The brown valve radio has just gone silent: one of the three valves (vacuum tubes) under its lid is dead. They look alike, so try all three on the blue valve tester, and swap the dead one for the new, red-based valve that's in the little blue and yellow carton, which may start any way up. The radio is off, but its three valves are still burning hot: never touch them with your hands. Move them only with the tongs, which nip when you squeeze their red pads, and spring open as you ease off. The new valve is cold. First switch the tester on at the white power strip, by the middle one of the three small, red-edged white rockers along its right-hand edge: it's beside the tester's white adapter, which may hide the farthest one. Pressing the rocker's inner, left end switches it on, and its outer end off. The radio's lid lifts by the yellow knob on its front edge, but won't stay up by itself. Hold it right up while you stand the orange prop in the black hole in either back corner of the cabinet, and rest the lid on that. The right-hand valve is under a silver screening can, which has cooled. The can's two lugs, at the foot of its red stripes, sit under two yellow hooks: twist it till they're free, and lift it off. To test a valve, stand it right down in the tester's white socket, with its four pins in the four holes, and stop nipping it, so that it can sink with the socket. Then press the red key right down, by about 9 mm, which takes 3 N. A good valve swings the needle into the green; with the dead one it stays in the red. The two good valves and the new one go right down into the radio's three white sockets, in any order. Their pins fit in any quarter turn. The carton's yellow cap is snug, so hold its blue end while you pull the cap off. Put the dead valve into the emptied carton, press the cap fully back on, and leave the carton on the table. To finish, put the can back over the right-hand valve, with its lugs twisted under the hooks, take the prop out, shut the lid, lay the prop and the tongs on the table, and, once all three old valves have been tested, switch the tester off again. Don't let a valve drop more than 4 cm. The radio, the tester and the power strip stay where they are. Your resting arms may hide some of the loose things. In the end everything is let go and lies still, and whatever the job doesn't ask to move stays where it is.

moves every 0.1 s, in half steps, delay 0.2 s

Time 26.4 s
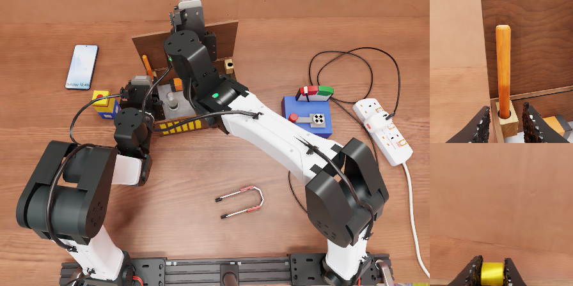C571 R483632362482521596598500519017 L459668344504515599600501496025

L498450490515496500500
L496450500515494500500
L496448506517494499500
L496448506517494499500
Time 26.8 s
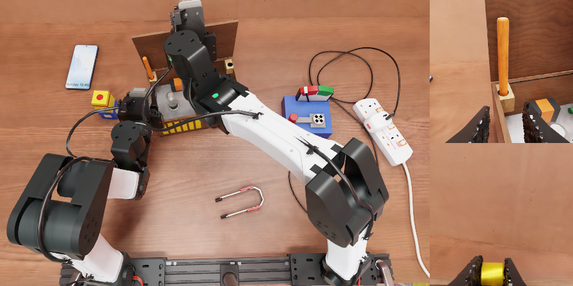C571 R483632362482521596598500519017 L460668339505516599600501495025

L497448508515494500500
L495448509515494500500
L495454509514494498500
L493470509511494500500
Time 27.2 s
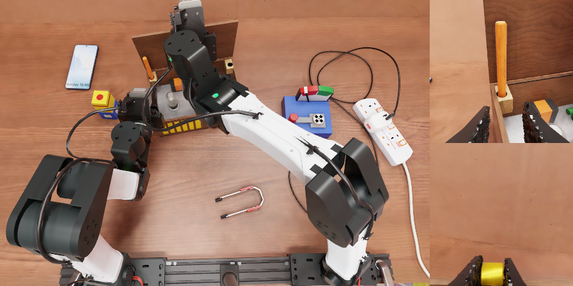C571 R483632362482521596598500519017 L460666339505513599600501495025

L497482508506496499500
L497486508
L500490504
L500492504
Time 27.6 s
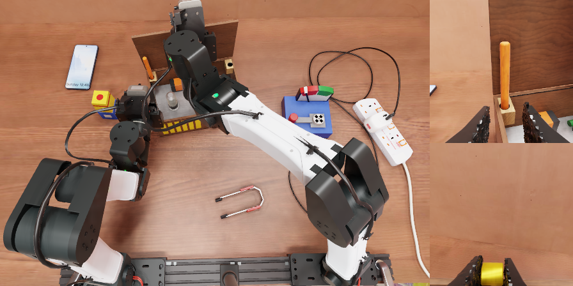C571 R483632362482521596598500519017 L459663340503510599600500497025

L501496502
hold
hold
hold
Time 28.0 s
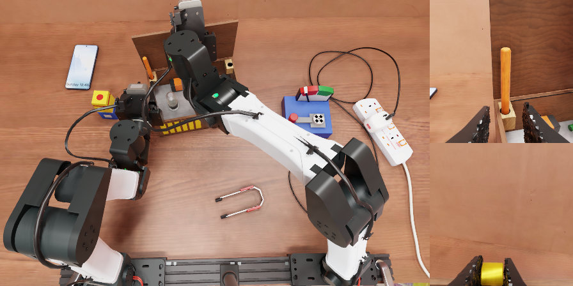C571 R483632362482521596598500519017 L459662340502509600600500498025

R500502489497500499500
R500504480497498499500
R500504474495498498500
R500506470495498498500
R501506467493498499500
R504506468493498499500
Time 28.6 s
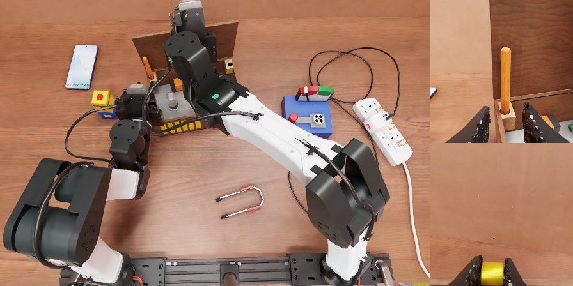C571 R483632361482521596598500519017 L459662340502509600600500498025

R505508467492498497500
R505508467492498497500
R503508472495498498500
R501506478
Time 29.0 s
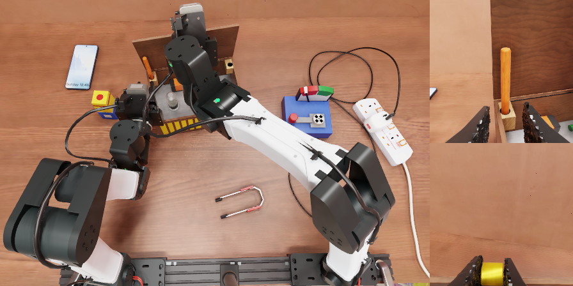C571 R484632359482523596598500519017 L459662340502509600600500498025

R498506481
R499504483
R500504485
R500504485
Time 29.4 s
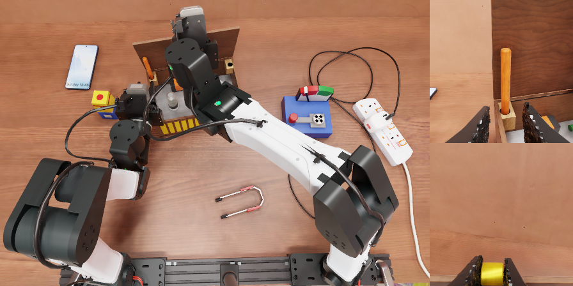C571 R484632358482523596598500519017 L459662340502509600600500498025

R499504487
R499502492
R498500494
R498500496
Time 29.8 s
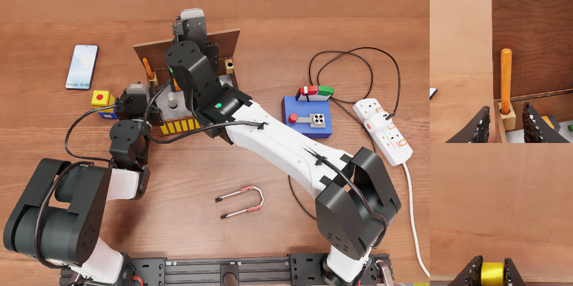C571 R484633356482524595598500519017 L459662340502509600600500498025

hold
hold
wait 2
R500500500499500498520 L466498491494502501540
R500500500499500498520 L433494481487504501540
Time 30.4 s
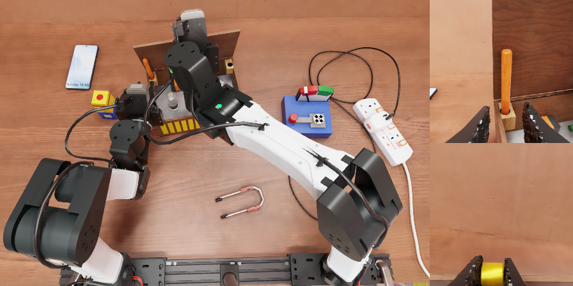C571 R484633356482524595598500519017 L459662340502509600600500498025

R505484476503500501512 L393500464478508501526
R509480450 L377516448472514501508
R528510449487500501520 L385554450470520500500
R543528464477502501520 L403580457469526498500
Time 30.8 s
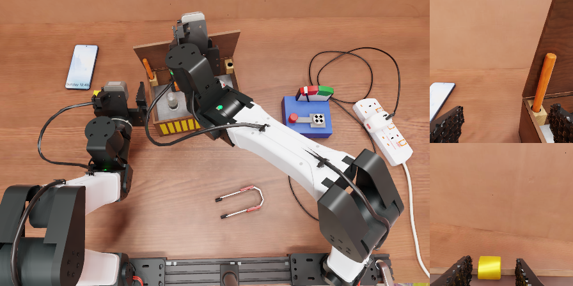C571 R486636353482528594598498520036 L441661337499519598600500501072

R556570482459504500509 L442588462471528499500
R558612492447504499500 L469574468478526501500
R558612499445506504500 L495538485490522502500
R551600502449504507500 L503524492494516501500
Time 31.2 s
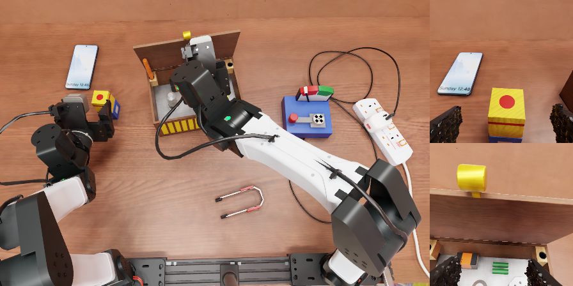C571 R494653345486553584598493521055 L425670330504533594600499496072

R532576497459502507500 L506518498496512500500
R516548497470502506500 L501520497495508498500
R500514504486500508500 L499520498495504498500
R491494515498502510500 L499522498494502496500
